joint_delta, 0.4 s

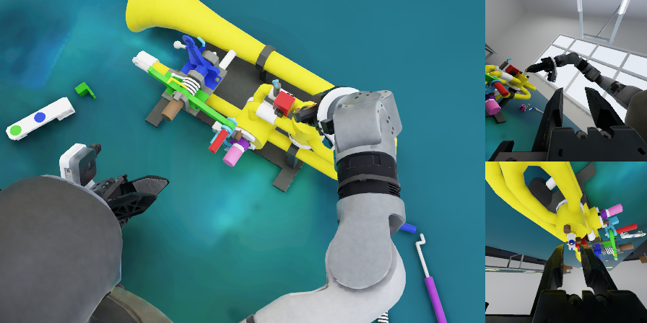R joints -109 -57 95 28 -97 -49 -38, 386 -119 180, 33 41 -85, -74 67 4, 22. L joints -7 53 -54 -22 -86 -32 -46, 192 27 200, 42 -75 52, -79 -1 61, 32. Camera 6 -175 949, 33 14 -93, 40 -92 0

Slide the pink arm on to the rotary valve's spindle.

R460340472307615408650501 L500500500500500500500499
